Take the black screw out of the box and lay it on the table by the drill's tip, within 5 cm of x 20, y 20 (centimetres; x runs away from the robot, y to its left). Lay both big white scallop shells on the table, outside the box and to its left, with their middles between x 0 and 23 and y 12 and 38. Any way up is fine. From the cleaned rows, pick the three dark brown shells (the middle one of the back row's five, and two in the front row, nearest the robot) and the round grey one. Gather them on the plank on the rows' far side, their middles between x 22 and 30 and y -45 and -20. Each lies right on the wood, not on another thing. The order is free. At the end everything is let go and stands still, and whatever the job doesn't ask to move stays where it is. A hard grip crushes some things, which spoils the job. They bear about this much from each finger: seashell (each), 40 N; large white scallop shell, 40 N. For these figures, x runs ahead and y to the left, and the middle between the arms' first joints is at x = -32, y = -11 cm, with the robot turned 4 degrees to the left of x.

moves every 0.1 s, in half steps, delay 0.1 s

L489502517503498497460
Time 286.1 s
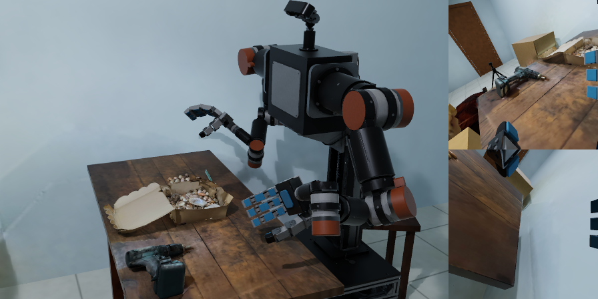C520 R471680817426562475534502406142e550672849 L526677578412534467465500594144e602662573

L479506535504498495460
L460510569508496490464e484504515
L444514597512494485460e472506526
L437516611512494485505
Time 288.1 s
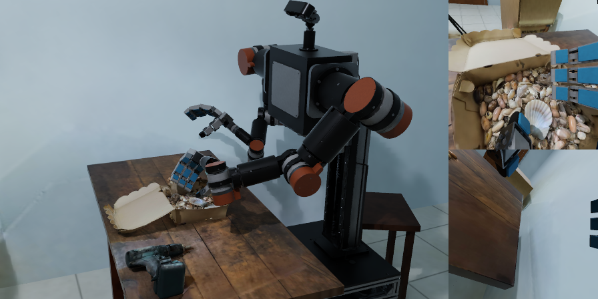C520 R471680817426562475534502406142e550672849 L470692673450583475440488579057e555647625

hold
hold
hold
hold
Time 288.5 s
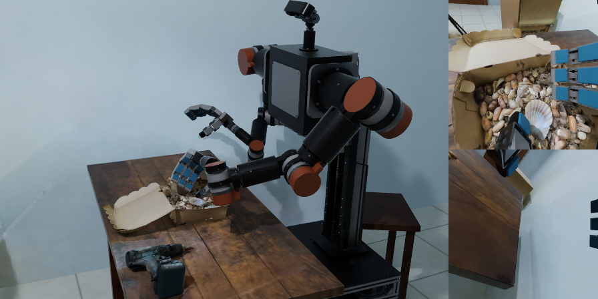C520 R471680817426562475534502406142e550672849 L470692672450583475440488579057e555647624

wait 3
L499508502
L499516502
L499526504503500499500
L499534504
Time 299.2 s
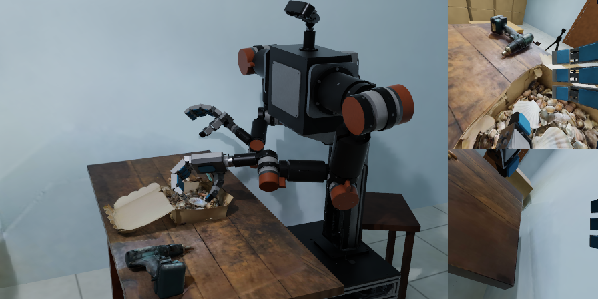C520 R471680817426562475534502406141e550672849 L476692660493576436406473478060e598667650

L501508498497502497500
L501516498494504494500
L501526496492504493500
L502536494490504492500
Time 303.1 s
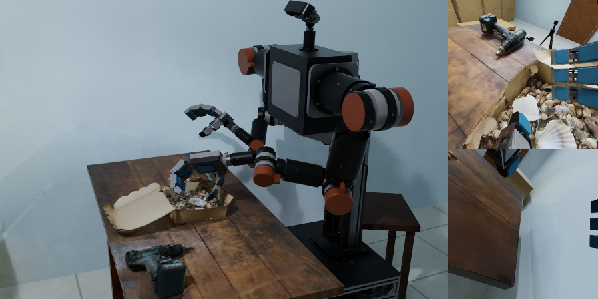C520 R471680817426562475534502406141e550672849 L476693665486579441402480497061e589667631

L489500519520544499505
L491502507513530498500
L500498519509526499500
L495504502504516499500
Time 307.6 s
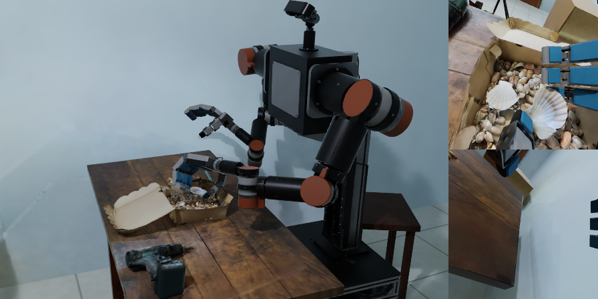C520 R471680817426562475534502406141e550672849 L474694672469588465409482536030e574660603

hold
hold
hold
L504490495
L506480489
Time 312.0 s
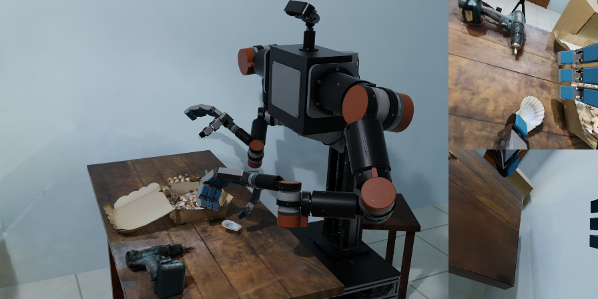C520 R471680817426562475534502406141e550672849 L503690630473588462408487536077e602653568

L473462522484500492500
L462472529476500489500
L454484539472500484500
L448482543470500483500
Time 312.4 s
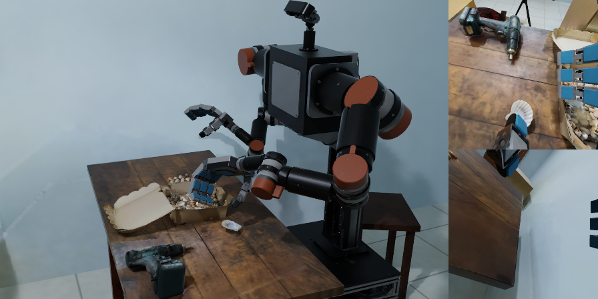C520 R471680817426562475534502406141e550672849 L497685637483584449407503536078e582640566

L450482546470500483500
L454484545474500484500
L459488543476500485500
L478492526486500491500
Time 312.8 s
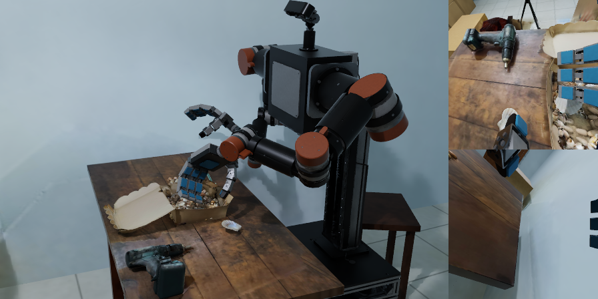C520 R471680817426562475534502406141e550672849 L486683646496572430409526531078e560631580

L494496511e491506520
Le502512505
hold
hold
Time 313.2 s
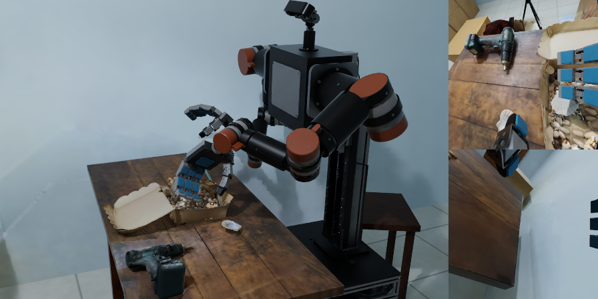C520 R471680817426562475534502406141e550672849 L485682648497571430409527531078e556631586

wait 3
L501520504
L500540511
L502544507
L501542503
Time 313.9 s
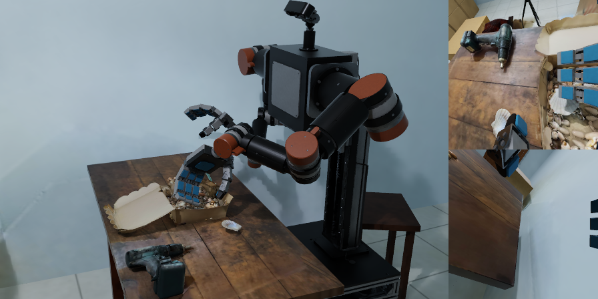C520 R471680817426562475534502406141e550672849 L485687649497571430409527531078e556633587

L502532501e512526508
L502520501e510522508
L501510503
L500504500
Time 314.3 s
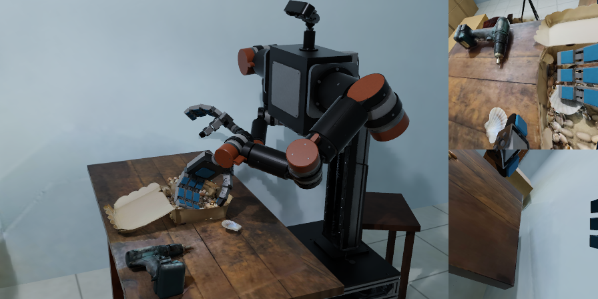C520 R471680817426562475534502406141e550672849 L485693649497571430409527531078e558637589

L505502504
L511502510
L512502515
L511500517
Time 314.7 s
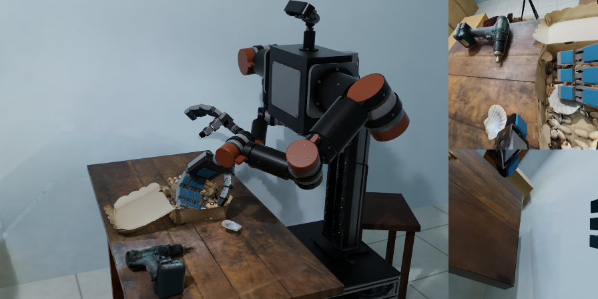C520 R471680817426562475534502406141e550672849 L486693650497571430409527531077e558638589

L511500523
L511500527
L506500530
L501500532
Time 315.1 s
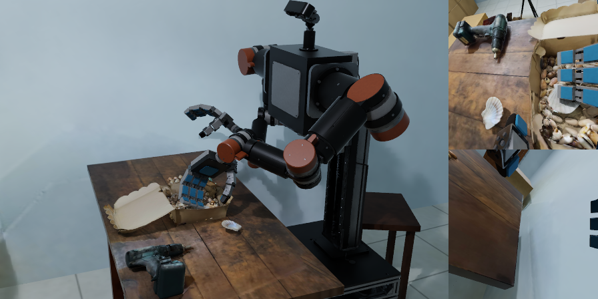C520 R471680817426562475534502406141e550672849 L488693656497571430409527531077e557638592

L497500531
L494500530
L493500525
L493500521
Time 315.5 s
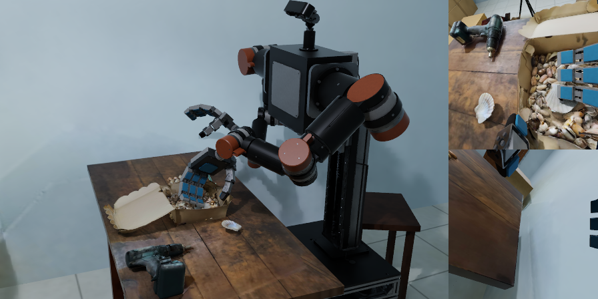C520 R471680817426562475534502406141e550672849 L488693662497571430409527531077e555639597

L491500518
L492500516
L495496509
L497492501
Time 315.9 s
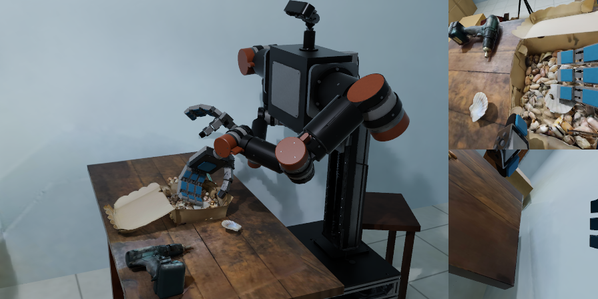C520 R471680817426562475534502406141e550672849 L486693665497571430409527531077e554638600

L498480499e499502502
L500468500e497496501
L496484505507496505500
L487500506513494511500
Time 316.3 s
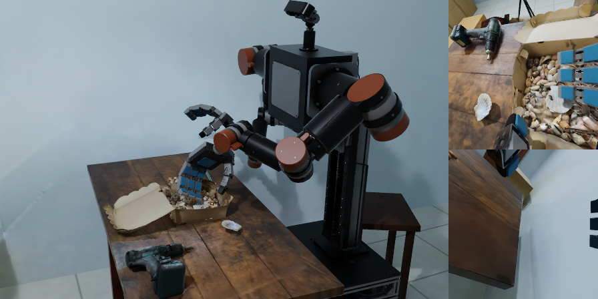C520 R471680817426562475534502406141e550672849 L486689666497572430408526531078e554639600

L481512510522490521500
L476516515532484529500
L476520515536482530500
L475520517535484527500
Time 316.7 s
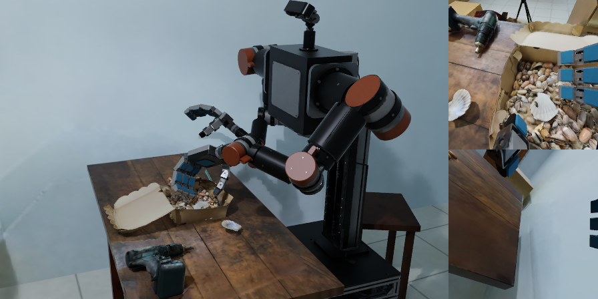C520 R471680817426562475534502406141e550672849 L481691669488583445403503525078e562647597

L483518511525488520500
L492514506517492512500e532530505
L495506502509496505500
hold
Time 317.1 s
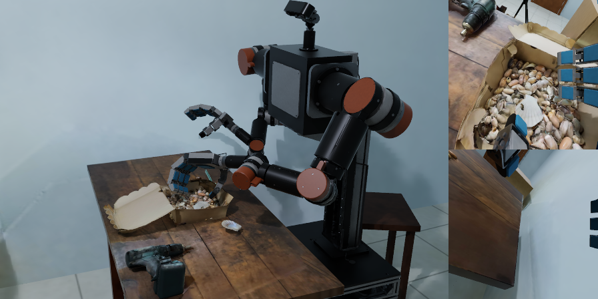C520 R471680817426562475534502406141e550672849 L477694671480589459402486516078e571656596

hold
hold
hold
L502514501503502499477
L505530504506504496477
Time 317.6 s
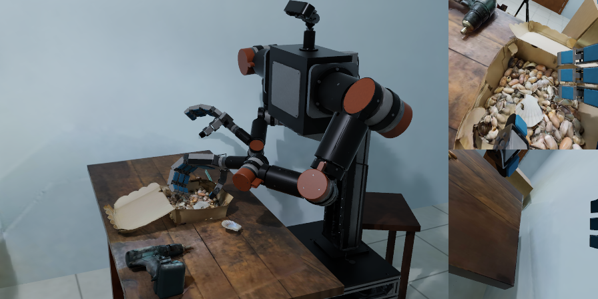C520 R471680817426562475534502406141e550672849 L477694671481589460402486516068e571655596

L506542502504506495500
L504546501504506495500
L501536498
L496524499
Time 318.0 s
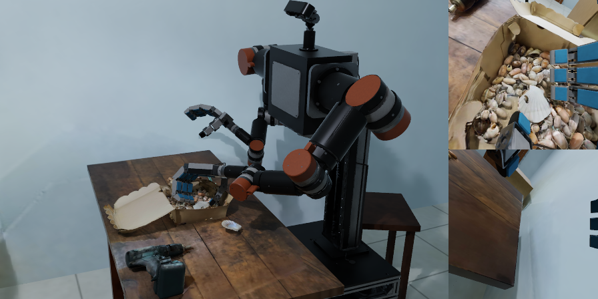C520 R471680817426562475534502406141e550672849 L478703672483592465402489519054e564646591

L497514501
L498508499
L500506500
hold
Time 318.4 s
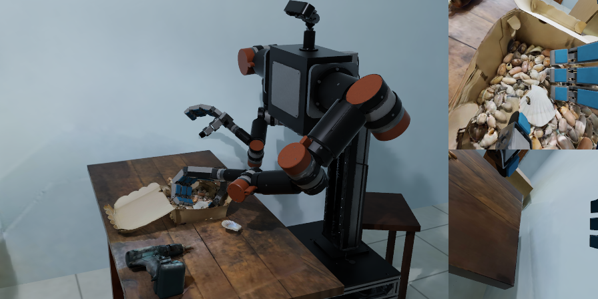C520 R471680817426562475534502406141e550672849 L477705672482592464402489519054e561643591

hold
hold
L502502501500500500467
L502502501500500500467
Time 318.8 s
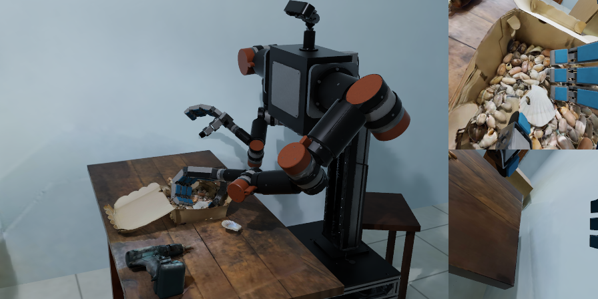C520 R471680817426562475534502406141e550672849 L477705672482592464403489519025e561643591

hold
hold
hold
hold
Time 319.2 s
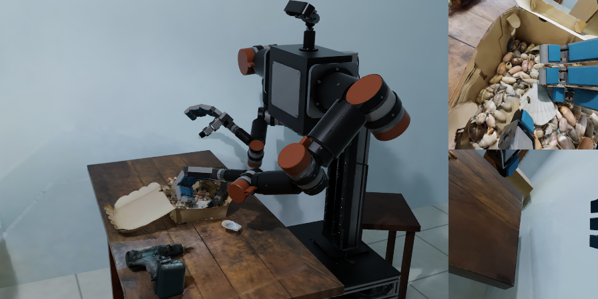C520 R471680817426562475534502406141e550672849 L478705672482592464402489519024e562643591

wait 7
L500496500
L500490500
L501468498
L501450498
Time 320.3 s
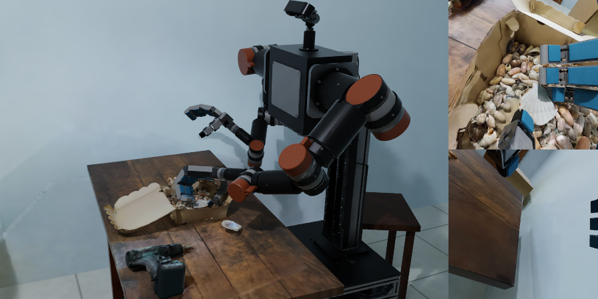C520 R471680817426562475534502406141e550672849 L478703672482591464403489519025e562644591

L500454500
L500462500
L498480499
L498496499
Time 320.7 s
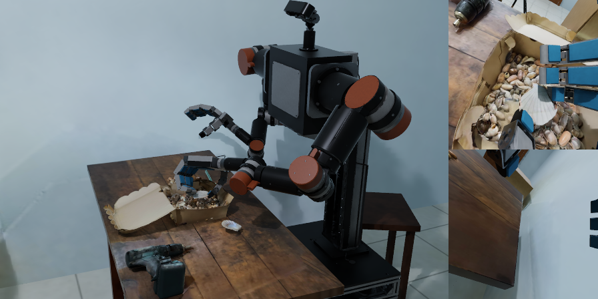C520 R471680817426562475534502406141e550672849 L478694672482592464402489519025e567649591

hold
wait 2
L500486500
L501470498
L510460478
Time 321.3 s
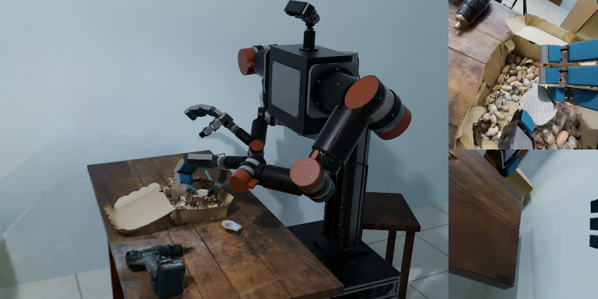C520 R471680817426562475534502406141e550672849 L478692672482592464403489520025e568650591

L519456458
L536478424
L550498397499498502500
L558512380498496499500e574472401
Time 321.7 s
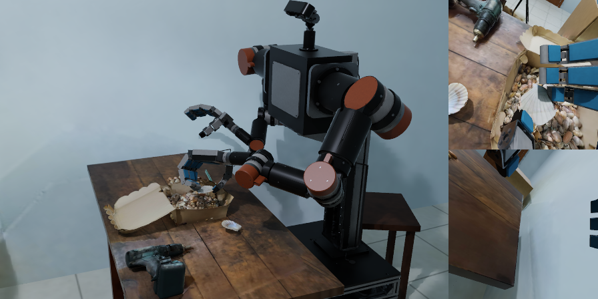C520 R471680817426562475534502406141e550672849 L484686660482592465403488519025e575648581

L561516377e566436394
L563518378501496498500
L563520372
L548514401e489326430
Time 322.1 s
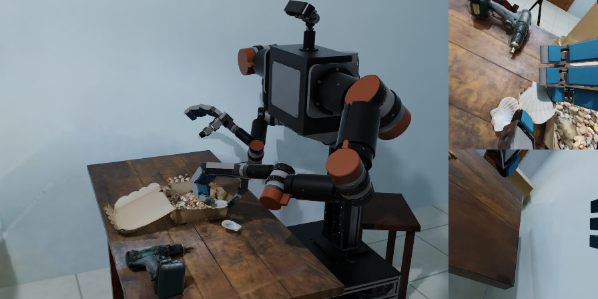C520 R471680817426562475534502406141e550672849 L496689636485592464402490514025e587634560

L543506398496506505500e503360450
L542506407495502502500e520408467
L532506429
L525512447
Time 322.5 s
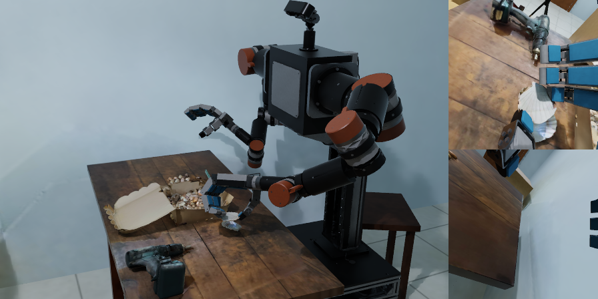C520 R471680817426562475534502406141e550672849 L505690619484592464402489515025e587610551

L520516456
L518518462
L518520462
L514540473e495512502
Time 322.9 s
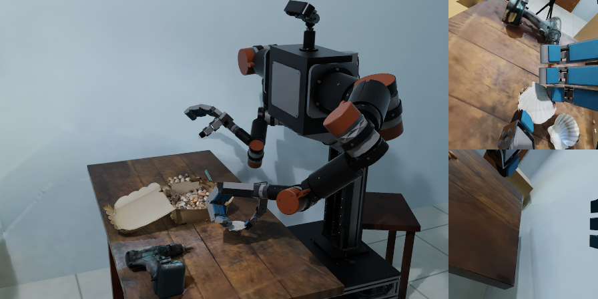C520 R471680817426562475534502406141e550672849 L510694608484592464402488515025e587605550

L508558484e494540506
L506554494e495542507
L502544501e497538508
L499526502e499524504
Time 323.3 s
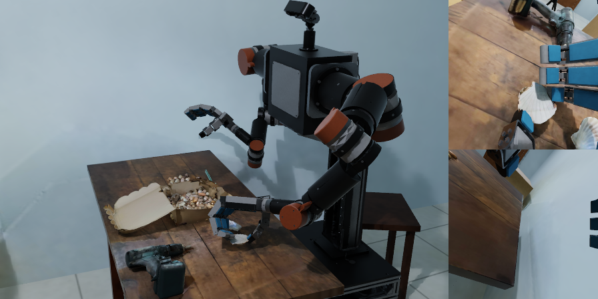C520 R471680817426562475534502406141e550672849 L511705606484592463402489515025e584609551

L502512501e501512503
L500504500
hold
hold
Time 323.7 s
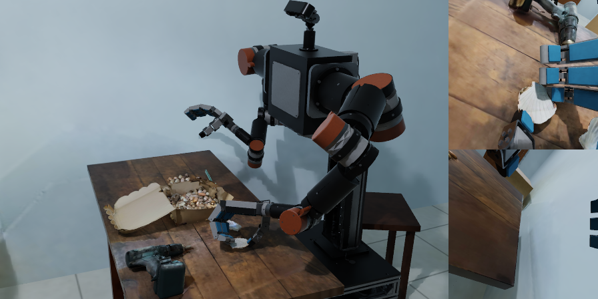C520 R471680817426562475534502406141e550672849 L511707606484592463402489515025e583611552

hold
L498500499500498500540
L498500499500498500540
L500500500500500500519
hold
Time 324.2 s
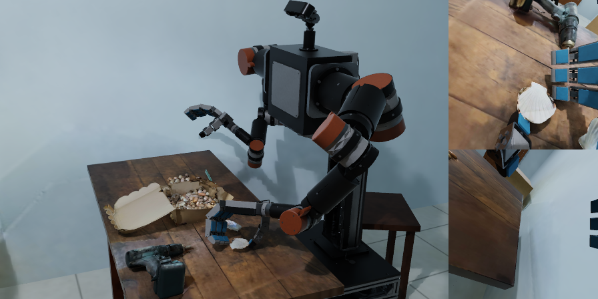C520 R471680817426562475534502406141e550672849 L511707606484592463402489515059e584611552

hold
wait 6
L500474500
L500450500
L498442499
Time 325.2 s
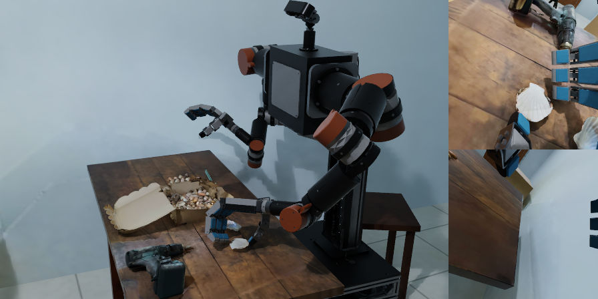C520 R471680817426562475534502406141e550672849 L511703606484592463402489515060e584609551

L499442497
L499466497
L498490499
hold
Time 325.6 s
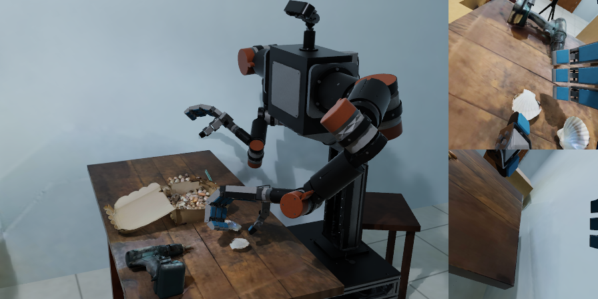C520 R471680817426562475534502406141e550672849 L511694606484592463402489515060e587602550

hold
L495492520498502499540
L490484539498504499540
L486476552500508500537
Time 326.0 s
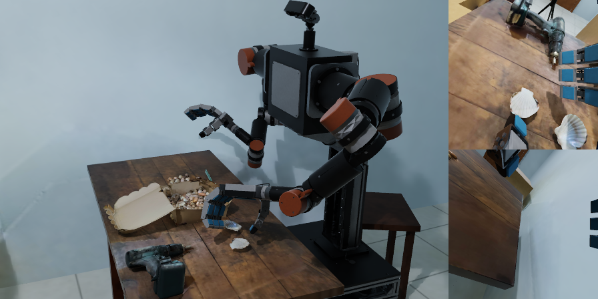C520 R471680817426562475534502406141e550672849 L510693609484591462402489516089e586602550

L482476555499508497521
L482474555499508497509
L484474558500508500500
L475462587497510497500
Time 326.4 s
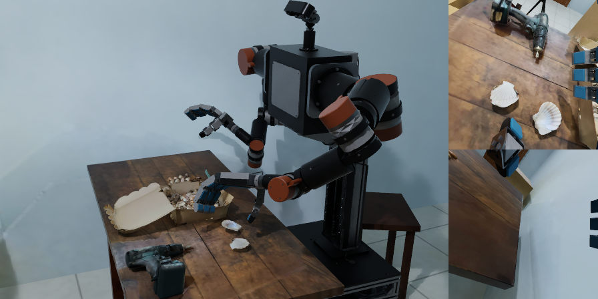C520 R471680817426562475534502406141e550672849 L507688622483591462403491523117e581605553

L472454620494514492500
L473450635492514487500
L480454637490512481500
L486462610495506485500e448592568
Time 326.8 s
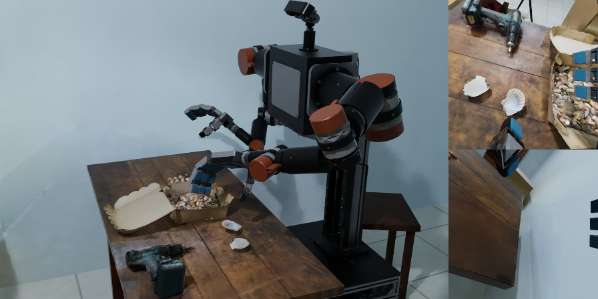C520 R471680817426562475534502406141e550672849 L503680645488590458405502532119e573612560

L477468577492502493500e452568568
L490478571495502490500
L490478569494504492500
L490492569494506492500e458538576
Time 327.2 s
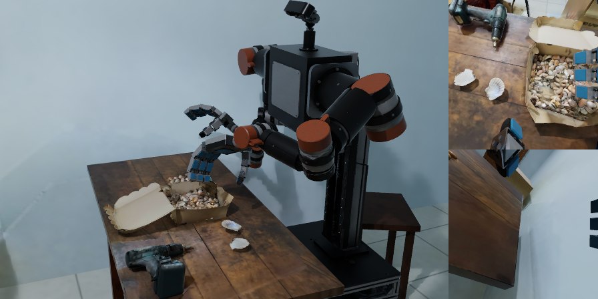C520 R471680817426562475534502406141e550672849 L500675662494588453407512534120e562624574

L490510571493506489500e466556588
L498538548499502491500
L500558519
L503552503e525560520
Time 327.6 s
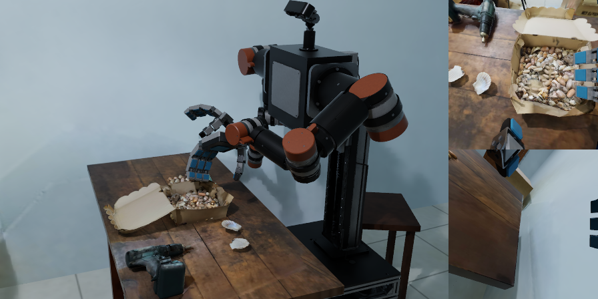C520 R471680817426562475534502406141e550672849 L498681673497587450408518536120e557634587

L504534501e525556520
L503516503
L501504503
hold
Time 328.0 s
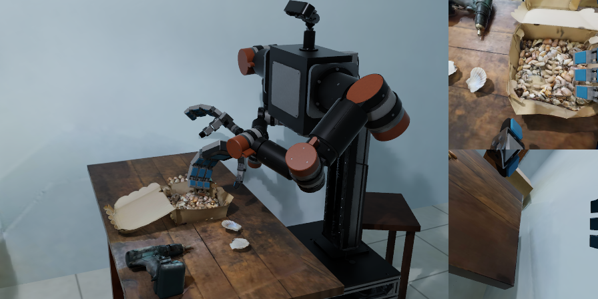C520 R471680817426562475534502406141e550672849 L498686673498587450409518536120e560641589

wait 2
L499512502
L501524503
L505528504
L505530504e518532515
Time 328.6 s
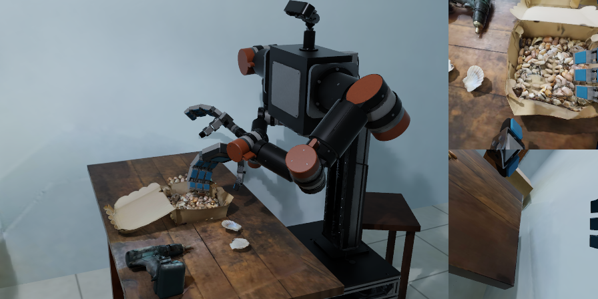C520 R471680817426562475534502406141e550672849 L498689674498587450408518536120e561642590

L503522503e516530514
L503512503
L500504500
hold
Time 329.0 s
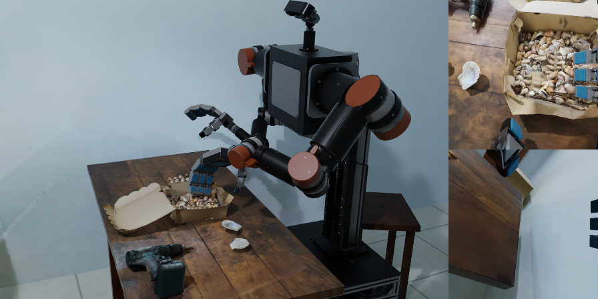C520 R471680817426562475534502406141e550672849 L499693674498587450409518536120e564646592

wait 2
L500504500
L500506500
L503506497
L504504495
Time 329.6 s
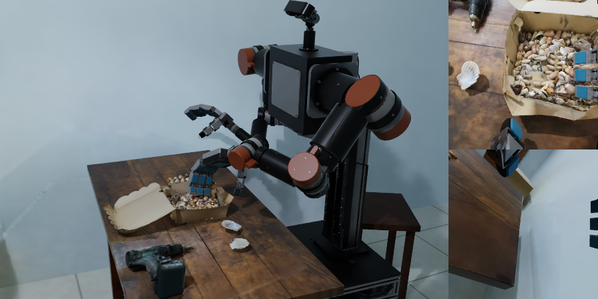C520 R471680817426562475534502406141e550672849 L499693674498587450408518536120e564646592

L503502492
L505502491
L507500487
L507500486
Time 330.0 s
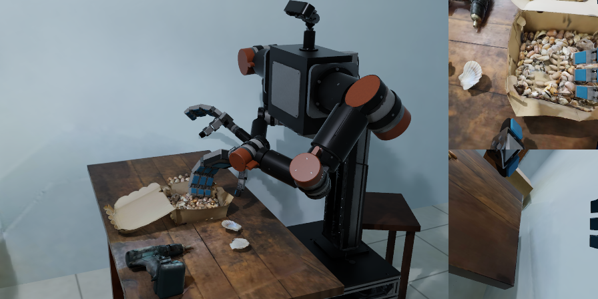C520 R471680817426562475534502406141e550672849 L500694672498587450408518536120e565647590

L507500486e511508493
L507500487e511508493
L504498489
L503498491
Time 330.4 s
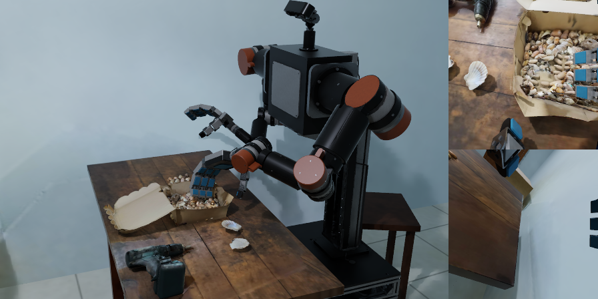C520 R471680817426562475534502406141e550672849 L501694669498587450409518536120e567647588

L502500494
hold
hold
hold
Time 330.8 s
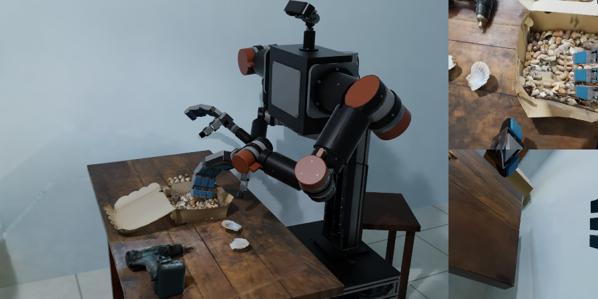C520 R471680817426562475534502406141e550672849 L501694669498587450409518536120e567647587

L499496504
L496494505
L493488502
L490484499
L488486485
